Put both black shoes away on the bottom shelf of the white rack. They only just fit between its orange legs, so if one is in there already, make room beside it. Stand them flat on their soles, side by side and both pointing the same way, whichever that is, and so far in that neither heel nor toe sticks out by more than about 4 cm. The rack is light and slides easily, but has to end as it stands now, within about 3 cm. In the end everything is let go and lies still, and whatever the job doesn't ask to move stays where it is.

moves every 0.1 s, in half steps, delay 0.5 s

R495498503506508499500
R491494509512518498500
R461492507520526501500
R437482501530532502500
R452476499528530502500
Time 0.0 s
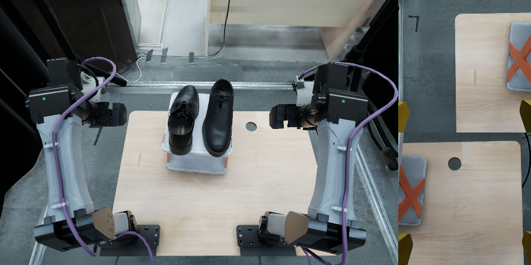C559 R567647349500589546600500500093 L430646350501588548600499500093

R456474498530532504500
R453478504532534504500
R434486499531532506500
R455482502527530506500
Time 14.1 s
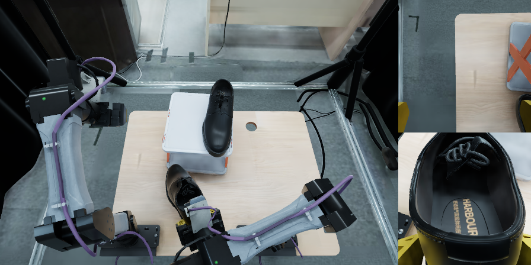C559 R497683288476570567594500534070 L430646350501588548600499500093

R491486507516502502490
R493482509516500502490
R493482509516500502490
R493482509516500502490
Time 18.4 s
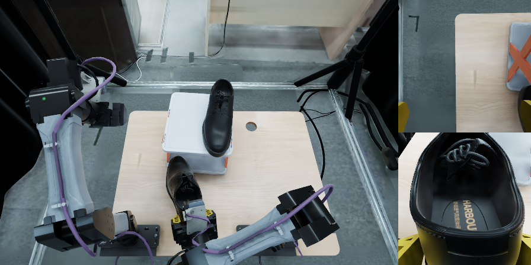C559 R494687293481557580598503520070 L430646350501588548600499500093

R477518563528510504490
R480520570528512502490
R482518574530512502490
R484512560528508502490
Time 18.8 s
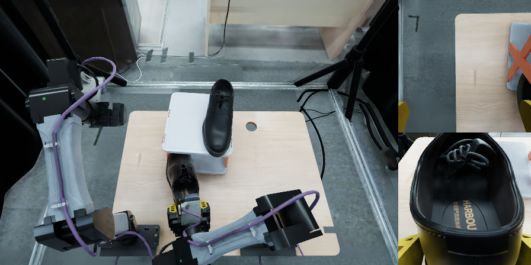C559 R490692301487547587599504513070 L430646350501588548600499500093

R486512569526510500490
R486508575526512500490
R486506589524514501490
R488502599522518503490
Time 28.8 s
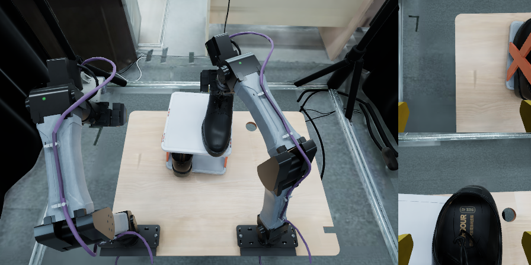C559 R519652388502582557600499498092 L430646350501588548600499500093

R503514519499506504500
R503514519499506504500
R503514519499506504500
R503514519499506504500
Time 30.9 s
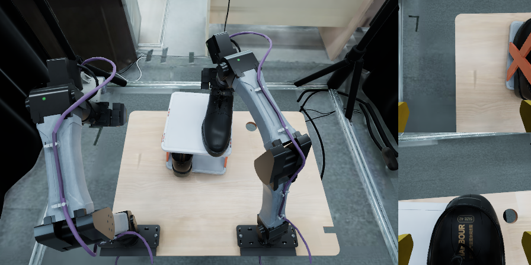C559 R520656392503583556600500494092 L430646350501588548600499500093

hold
R498508498496498501500
R497518495492498503500
R498532498485498504500
R502544500481500503500
R504552501480500501500
R505550497480500501500
R503544492480500499500
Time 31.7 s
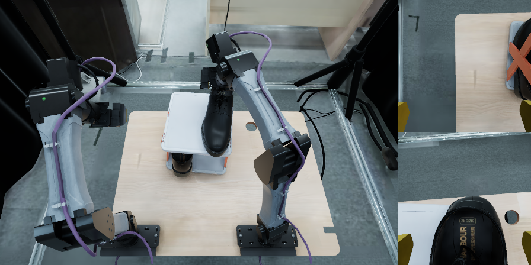C559 R520656392502583556600501494092 L430646350501588548600499500093

R503536490482500500500
R506530489484500500500
R508528487486500498500
R508526487486500498500
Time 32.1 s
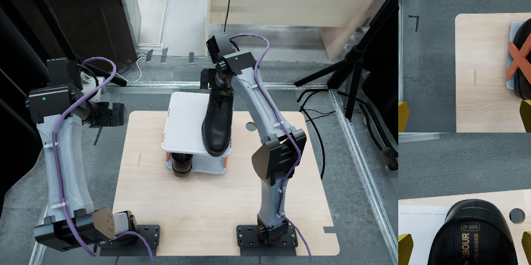C559 R519661395501586551600503494092 L430646350501588548600499500093

R506526487486498496500
R506528489486500496500
R510520489490500497500
R512512489493502495500
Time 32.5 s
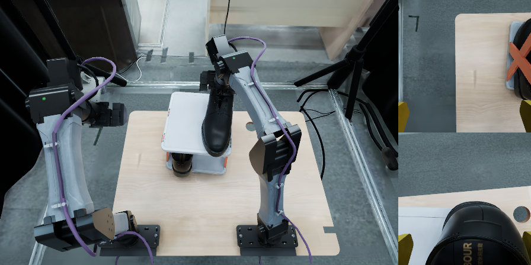C559 R519666396500588547600503494092 L430646350501588548600499500093

R512508487495502495500
R510506487495500495500
R510508487495500495500
R510506487495500495500
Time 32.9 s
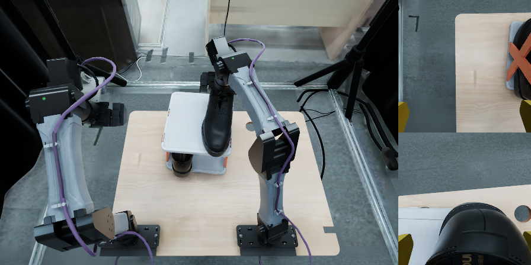C559 R519669397500589545600503494092 L430646350501588548600499500093

R510508487495500495500
R510508487495500495500
R510506487495500495500
R510508487495500495500
R510508487495500495500
R510508487495500495500
R510508487495500495500
R510508487495500495500
R510508487495500495500
R508506489495500495500
R508502489
R507500491
R507498493
R507498493
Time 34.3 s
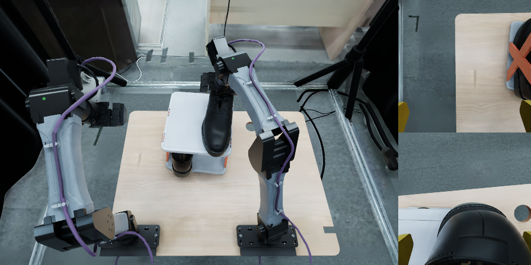C559 R519670397501590545600503493092 L430646350501588548600499500093

R507498493
R505498493
R505498493
R505498495
R505496495
R505496497
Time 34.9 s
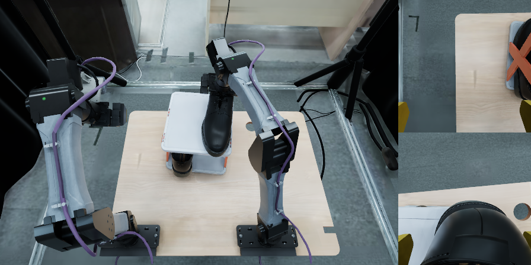C559 R520670396501590544600502493092 L430646350501588548600499500093

R505496497
R500494500502500500460
R497492504504498503460
R496492501504498503460
R496492501504498503460
R496492501504500503460
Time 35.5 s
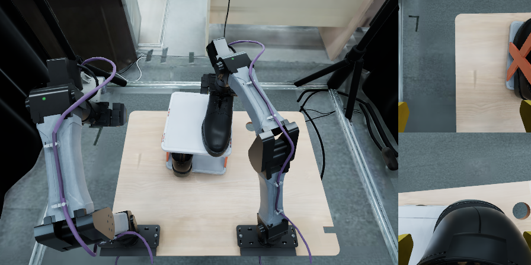C559 R520671396502590543600502493092 L430646350501588548600499500093

R496492501
R496492501
R496492501
R501474494
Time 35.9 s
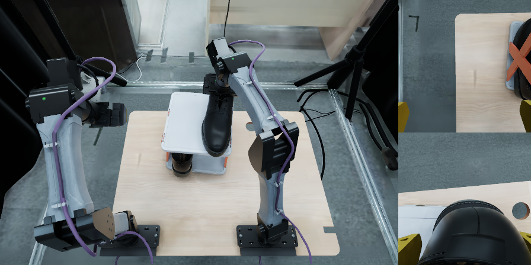C559 R520671396502590543600501493077 L430646350501588548600499500093

R504458486504500501490
R500442474503498505490
R493426463501494506490
R487422450501490508490
R482422439499484510490
R476422438504474513490
R464406439514464516490
R461402428520452517490
R461412420518446515490
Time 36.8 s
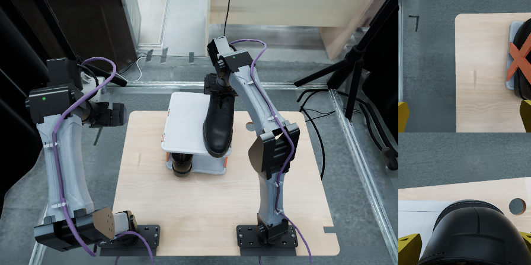C559 R521668394503591541600500493077 L430646350501588548600499500093

R461430418517442510490
R461444430515444508490
R464454451515456508490
R467456459515462510490
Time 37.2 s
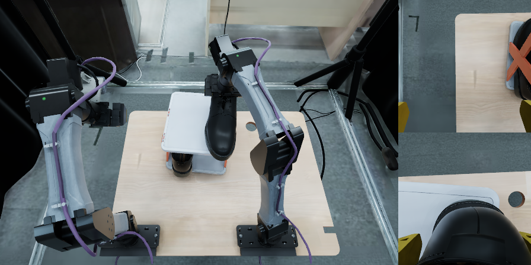C559 R520664388498592539600502500077 L430646350501588548600499500093

R471456464515466510490
R473456462513470510490
R474454468515474510490
R476456468513478510490
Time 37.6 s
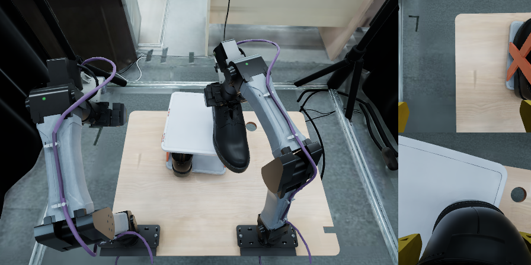C559 R519659376489592537598503522077 L430646350501588548600499500093

R480460469511482510490
R479460475511484510490
R485464480511488508490
R490468484509492505490
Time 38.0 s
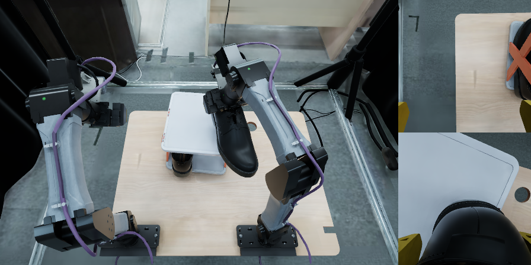C559 R518659371485592535594502533077 L430646350501588548600499500093

R494472487510494501490
R491470489510494503490
R491468489510494503490
R491468489510494503490
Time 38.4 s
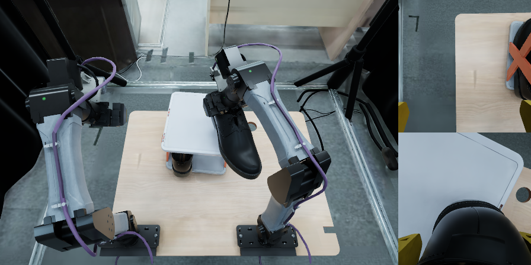C559 R518659369484592535593502537077 L430646350501588548600499500093

R491468489510494503490
R491468489510494503490
R489468488510494503490
R489468488509494505490
R491468489509494505490
R495470489509494505490
R495470489509494505490
R495470491509496505490
R493472491507496505490
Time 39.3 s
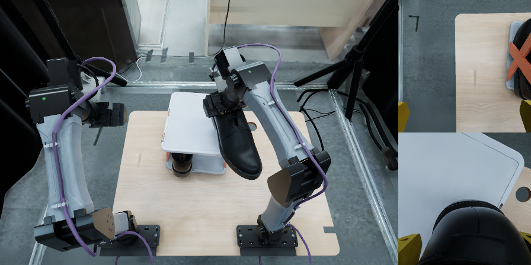C559 R518659369485593535593501537077 L430646350501588548600499500093

R493474491507496505490
R493474491507496505490
R495474491507496505490
R495474491507496505490
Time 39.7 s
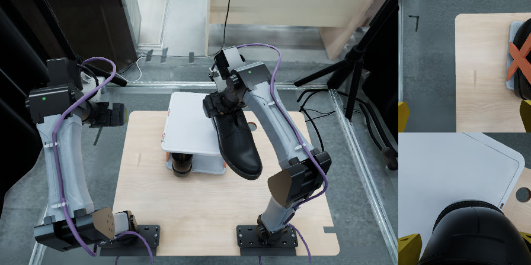C559 R518659368485592535593501538077 L430646350501588548600499500093

R493474491507496505490
R493474491507496505490
R495474491507496505490
R495474491507496505490
R493474491507496505490
R493474491507496505490
R493474491507496505490
R495474491507496505490
R495474491507496505490
R493476493507496505490
R493480493506496503490
R493482495506496503490
R493482495506496503490
R495482495506496503490
R495482495506496503490
R484482486505490507490
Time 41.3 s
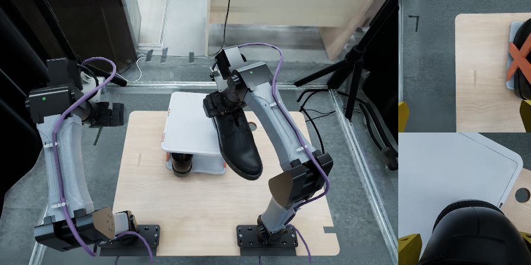C559 R518658368484592536593501538077 L430646350501588548600499500093

R475482476503482508490
R462486454503470506490
R452488439501462506490
R446492422499454504490
R443492417499450504490
R459494434499460504490
R461496434497458504490
R461496430498454502490
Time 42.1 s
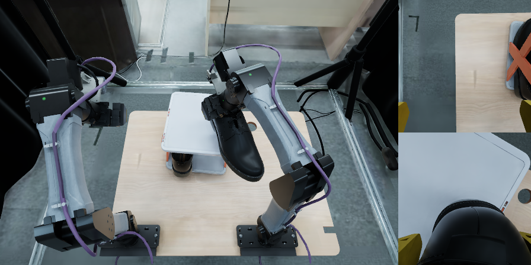C559 R515658365482592534590501544077 L430646350501588548600499500093

R448496420500448502490
R441492413503444505490
R439488413505444509490
R441486415505446511490
